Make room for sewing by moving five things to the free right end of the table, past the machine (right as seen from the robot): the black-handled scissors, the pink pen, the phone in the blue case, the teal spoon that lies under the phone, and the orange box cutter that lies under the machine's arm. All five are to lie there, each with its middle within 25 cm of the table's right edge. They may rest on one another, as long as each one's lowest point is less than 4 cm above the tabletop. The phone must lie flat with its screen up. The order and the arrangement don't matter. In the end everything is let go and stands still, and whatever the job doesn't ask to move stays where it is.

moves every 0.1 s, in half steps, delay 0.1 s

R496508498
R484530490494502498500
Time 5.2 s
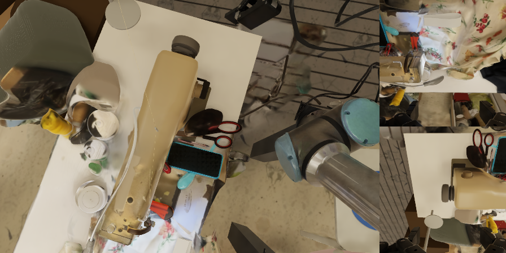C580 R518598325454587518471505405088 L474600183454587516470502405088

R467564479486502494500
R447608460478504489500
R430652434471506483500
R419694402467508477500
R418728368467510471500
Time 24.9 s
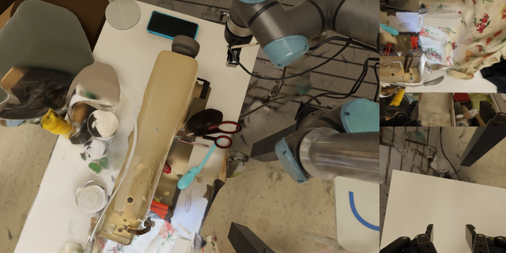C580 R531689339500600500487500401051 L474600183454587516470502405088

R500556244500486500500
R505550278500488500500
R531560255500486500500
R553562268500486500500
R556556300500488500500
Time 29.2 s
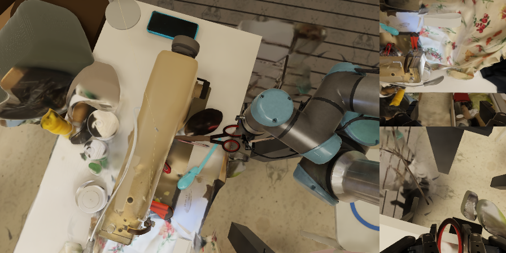C580 R542705284500600500498500400041 L474600183454587516470502405088

R514462510502484496490
R513460520502476494490
R515462524502472492490
R515462528502470490490
R517464530500468490490
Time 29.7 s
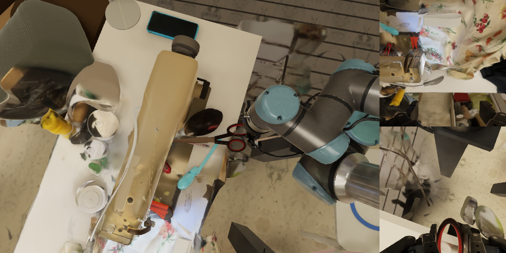C580 R545699286503600500509500400041 L474600183454587516470502405088

R517464530500466490490
R517464530500466490490
R517464530502466490490
R517464530502466490490
R513472524502474492490
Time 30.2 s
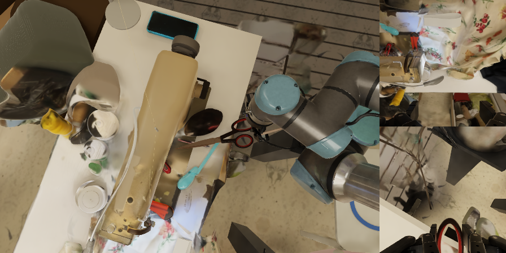C580 R547694290508600501526499403041 L474600183454587516470502405088

R509480518500482494490
R504488510500490496490
R502492506
R500496504
R500498502
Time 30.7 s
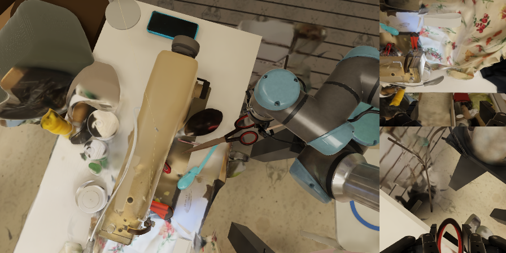C580 R548692292511599502533499406041 L474600183454587516470502405088

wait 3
R498498502
R494498510498496502490
R487494522498492502490
R479492537496484502490
R470488555494478502490
R462486571492470504490
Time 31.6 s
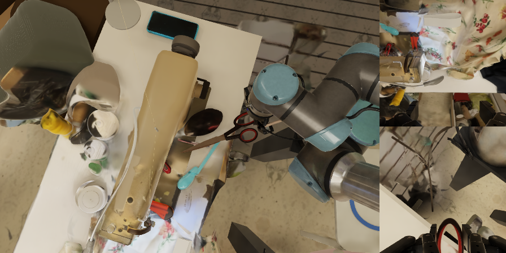C580 R547691295511599502537498407041 L474600183454587516470502405088

R457486589490466504490
R455486605490460506490
R456488623488456508490
R460492637488452508490
R464494649490450510490
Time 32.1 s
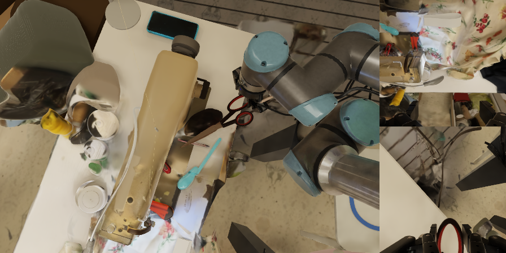C580 R540689310508600498555494417041 L474600183454587516470502405088

R471498659490448510490
R479502667492448512490
R489508670492448512490
R499512670494450512490
R509516666496450512490
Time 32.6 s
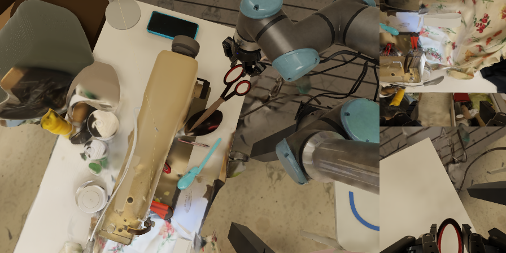C580 R537689334503600495576494435041 L474600183454587516470502405088

R517518658496454512490
R522520647498456512490
R524520631498462510490
R525518613500468510490
R523516591500474508490
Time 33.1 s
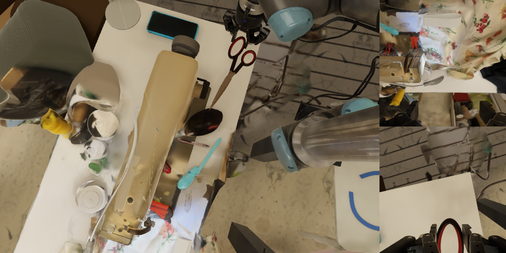C580 R540692357499600494589498454041 L474600183454587516470502405088

R518512565500482506490
R511508542500488504490
R507506524500492502490
R502502512
R500502506
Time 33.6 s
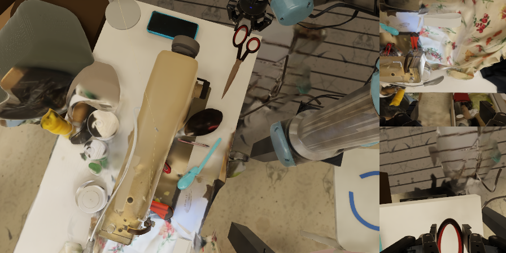C580 R542693365497600494592500461041 L474600183454587516470502405088

hold
hold
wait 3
R498510498502498500490
R498518498502494500490
R498528496502490498490
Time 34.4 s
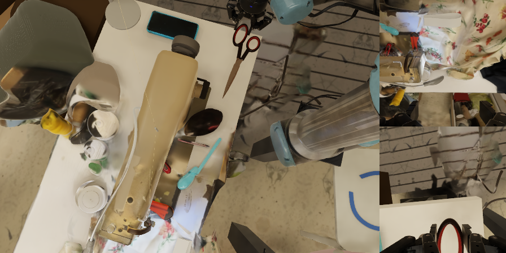C580 R542694366497600494592501462041 L474600183454587516470502405088

R496536494502488498490
R496540494504486498490
R496540494504486498490
R496542494504486498490
R498542494502488498490
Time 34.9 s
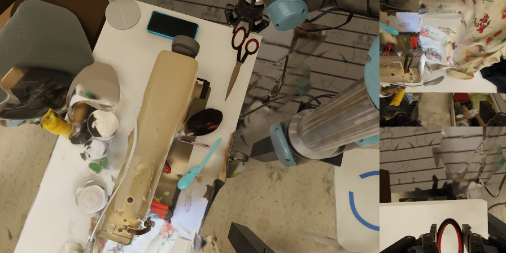C580 R541699365498600496595501468041 L474600183454587516470502405088

R498542494502490498490
R500542494500494498490
R500532496
R500526496
R500522496
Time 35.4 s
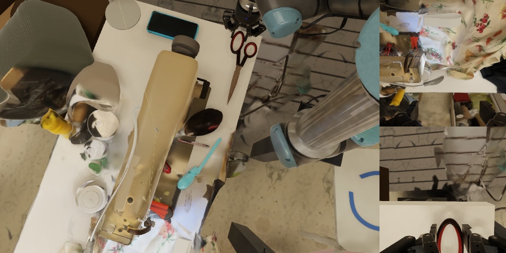C580 R541704365499600497596500472041 L474600183454587516470502405088

R500516496
R502512496
R502508496500500500514
R502504498500500500512
R502502498500500500512
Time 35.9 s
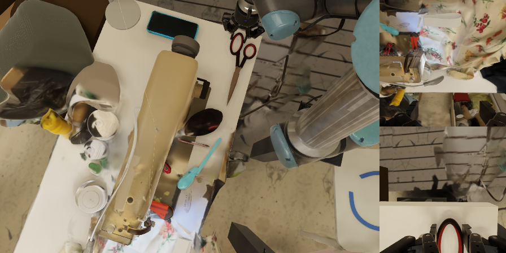C580 R541706365499600497596500472041 L474600183454587516470502405088

R502500498500500500512
R502492498500500500511
R500482498
R500472498500502500500
R500464500500506500500
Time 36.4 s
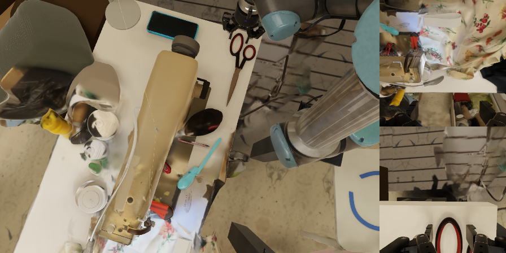C580 R541706364499600496596500472053 L474600183454587516470502405088

R500460502500510500500
R500460502500514500500
R502458502500516500500
R502458502500518500500
R502468502502514500500
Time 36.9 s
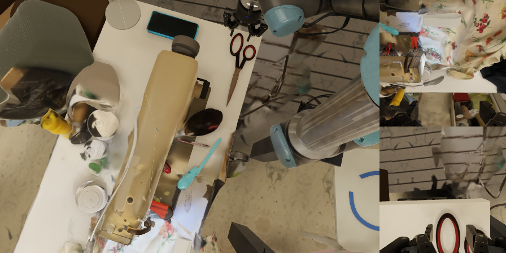C580 R541700364499600496594500466053 L474600183454587516470502405088

R500476502502510500500
R500486502
R500492502
R500494502
R500496502
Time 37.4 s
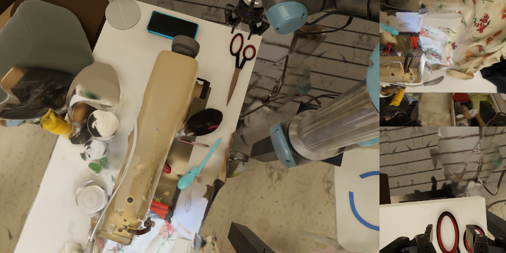C580 R541698364498600497593500462053 L474600183454587516470502405088

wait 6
R496498488
R483490460500502498500
R466480417502506498500
R452470365502512498500
R447464318504516496500
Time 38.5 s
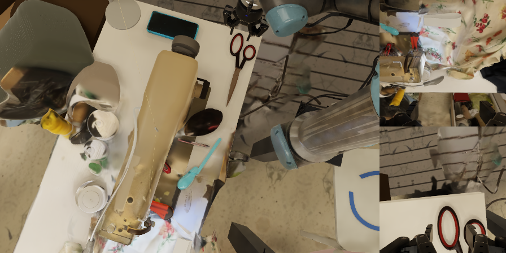C580 R539695359499600498592500461053 L474600183454587516470502405088

R451462275506520498500
R464466249508522498500
R480478299506516498500
R496484294506518500500
R514494297506518500500
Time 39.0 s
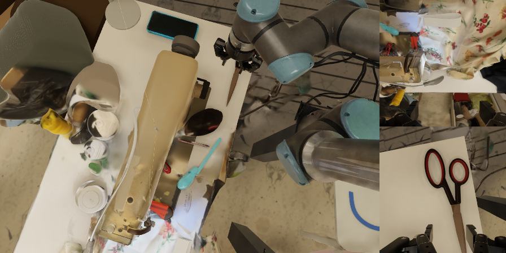C580 R532690327500600501588500452053 L474600183454587516470502405088

R528500295506520500500
R540506305506518502500
R543510333506516502500
R538512375506512502500
R530510419504508502500
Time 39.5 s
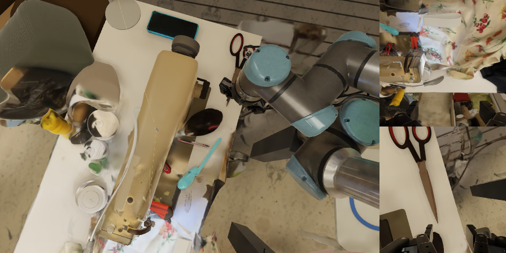C580 R536690299500600504583503444053 L474600183454587516470502405088

R519508453
R511506476
R506504488
R504504494
R504502496
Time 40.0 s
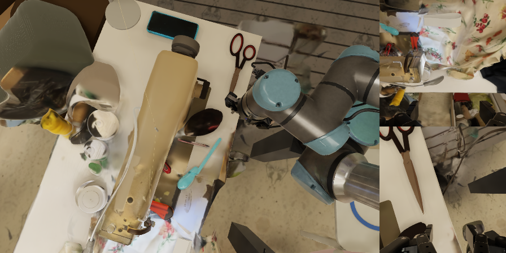C580 R538690293499600506582504442053 L474600183454587516470502405088

R502502498
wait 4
R492500496
R472498487498504502500
R439496472496506506500
R400494449494510508500
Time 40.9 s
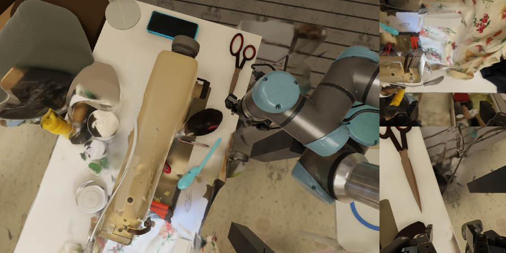C580 R537691292499600505581504442053 L474600183454587516470502405088

R365500418492512512500
R340512385488516512500
R327526349486516512500
R328542317484518510500
R369536350486514508500
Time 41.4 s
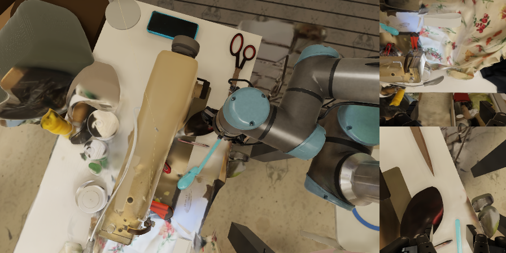C580 R516692277494600500577505436053 L474600183454587516470502405088

R385546335486512506500
R405552335486512504500
R419554338486510504500
R440546364488508502500
R461532405492506502500
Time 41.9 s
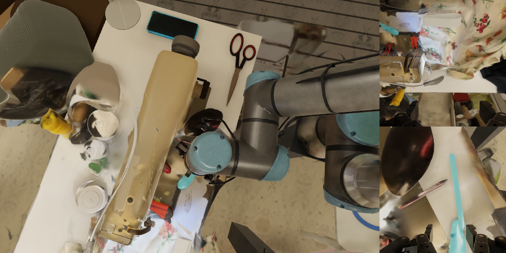C580 R500700253491599494572502431053 L474600183454587516470502405088

R476520441494504500500
R487510468
R492504484
R494500492
R496498496
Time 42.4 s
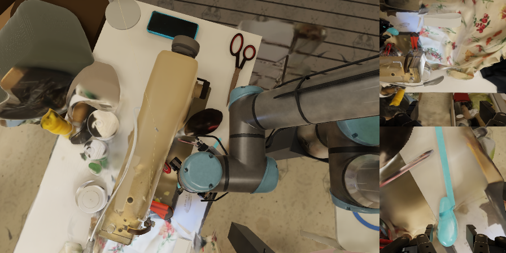C580 R498702246491599491571500430053 L474600183454587516470502405088

R496498498
hold
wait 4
R500508502
R500514502
R498520502
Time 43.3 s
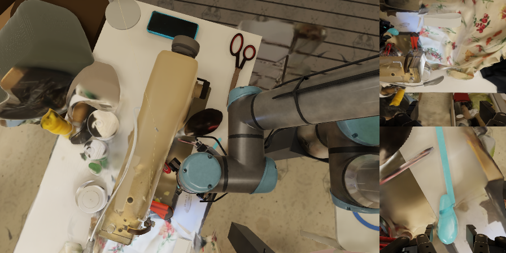C580 R497702245491599491571500430053 L474600183454587516470502405088

R500522502
R500524502
R500522502
R500518502502500500460
R500512502502500500460
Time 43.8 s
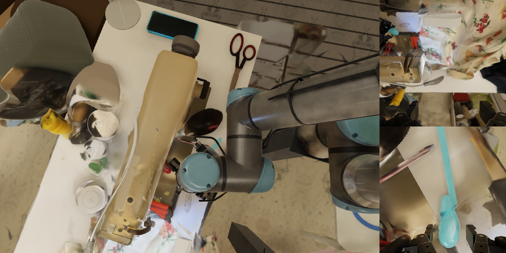C580 R496705245490599491571501430053 L474600183454587516470502405088

R500508500502500500460
R502504500
R502504500500500500460
R502502500500500500464
R502502500500500500464
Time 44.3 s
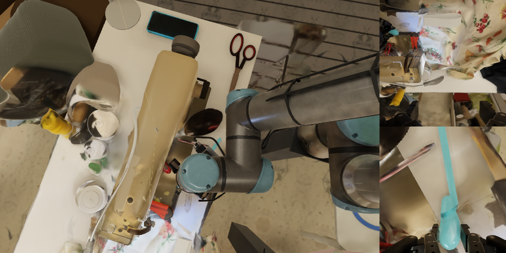C580 R496706246490599492571501430036 L474600183454587516470502405088

R504502500500500500464
R504502500
R504502500
R504502500
R504502500
R504492500
R504480500
R508470500
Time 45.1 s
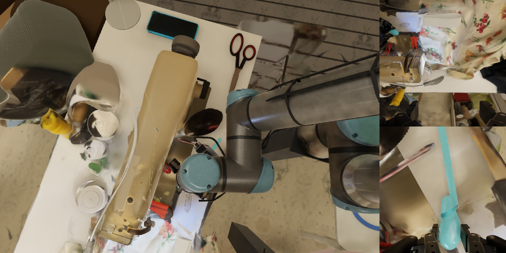C580 R497706246490599492571501430036 L474600183454587516470502405088

R510462500
R512458500500502502490
R516458502
R514466502
R512478502
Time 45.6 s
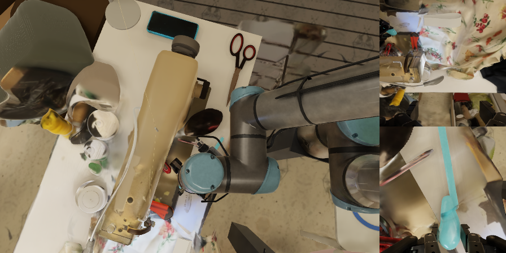C580 R498700246490599492571502429036 L474600183454587516470502405088

R508488500
R506494500
R504496500
hold
hold
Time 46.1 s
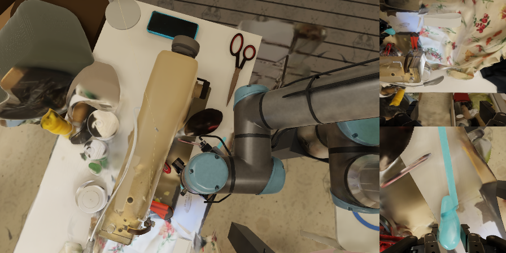C580 R499699246489599492570502429036 L474600183454587516470502405088

hold
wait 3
R503498520502500502490
R514488570510500500490
R534474639518498497490
R566460708528496493490
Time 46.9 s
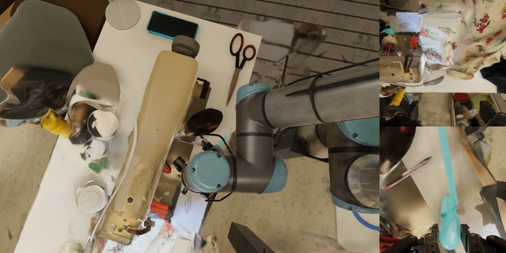C580 R500698250489599494570503429036 L474600183454587516470502405088

R606452755534492485490
R594462707528494487490
R622464708527492481490
R638468692525492477490
R645472676523494475490
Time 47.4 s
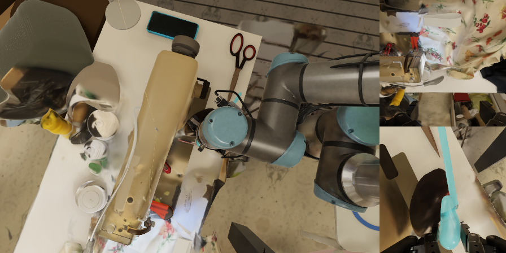C580 R514692283496600509573509433036 L474600183454587516470502405088

R628478638519494477490
R593484591512496484490
R558492552508498490490
R531496527504500494490
R514498514
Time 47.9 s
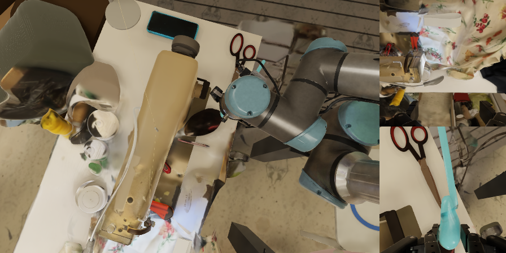C580 R529689300505598517576508435036 L474600183454587516470502405088

R506500508
R504500504
hold
hold
hold
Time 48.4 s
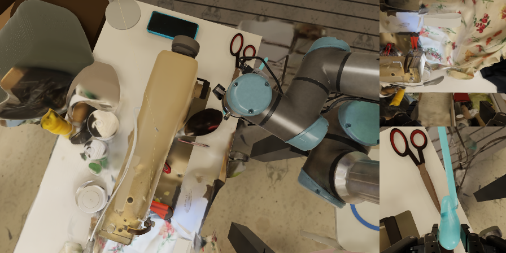C580 R531689301506598517575507435036 L474600183454587516470502405088

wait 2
R494502510498498500490
R483512543492498500490
R471524589486496500490
R462536637480496503490
R465546673476494507490
R475552683476494509490
R487546658480496509490
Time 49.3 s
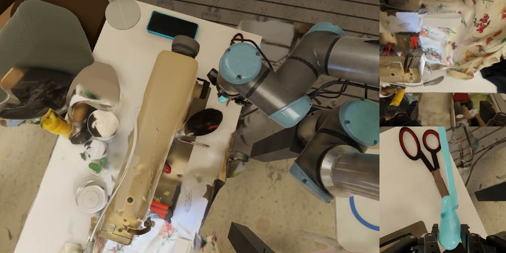C580 R526693317505600509577502436036 L474600183454587516470502405088

R493532614488498506490
R498520570492498504490
R499510538
R499504518
R498502510
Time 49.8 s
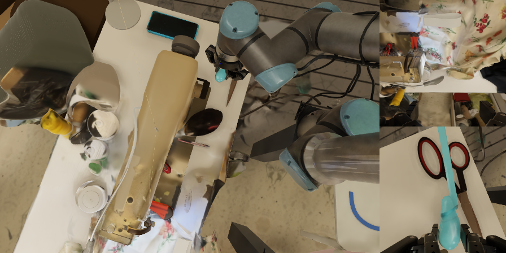C580 R526698331502600503578500437036 L474600183454587516470502405088

R498500506
R498500504
hold
hold
hold
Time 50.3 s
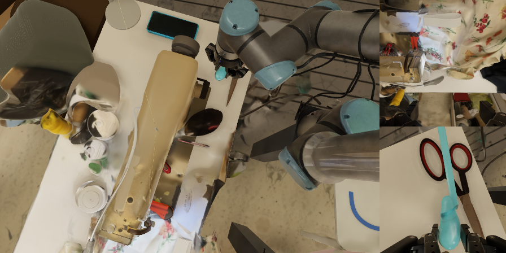C580 R526698332501600503578501437036 L474600183454587516470502405088

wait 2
R490506500496490504490
R482510505490478506490
R474516507484466510490
R468520511480460513490
R468524513480458513490
R468526513480458513490
R474532511484466508490
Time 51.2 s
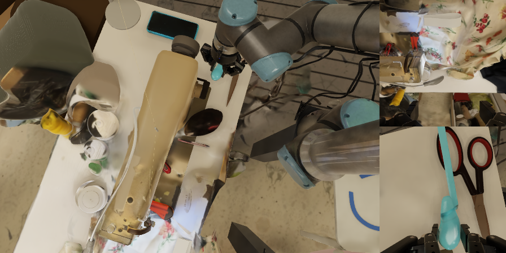C580 R521700333496600494588501453036 L474600183454587516470502405088

R482536507488476506490
R490534504494486504490
R494528502496492502490
R498520502
R500516500
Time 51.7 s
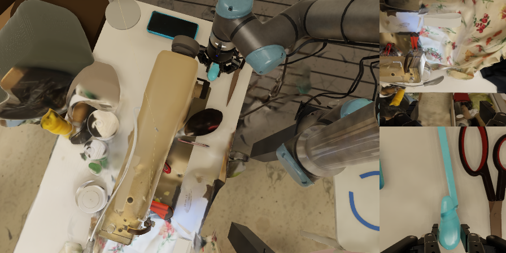C580 R519705334494599489592501462036 L474600183454587516470502405088

R502510498500498500514
R502506498500500500511
R502502498500500500511
R502502498500500500511
R502490498500502500510
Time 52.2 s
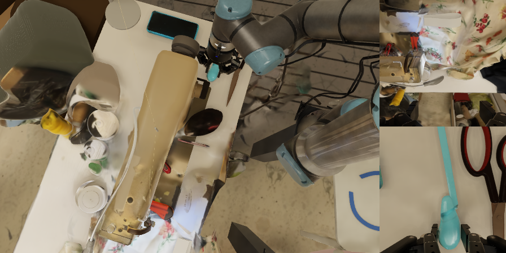C580 R519706334494599489593501462048 L474600183454587516470502405088

R502478496500504500500
R506468492500518498500
R508462486502532496500
R511460482502544496474
R513460478504554494474
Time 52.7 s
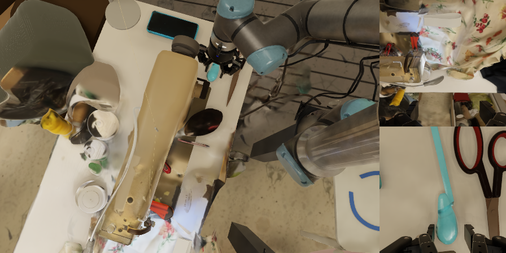C580 R520702333494599490589500454048 L474600183454587516470502405088

R515462474504558494474
R517462471504562494490
R517464471504564494485
R517464471504564494500
R517464471504564494500
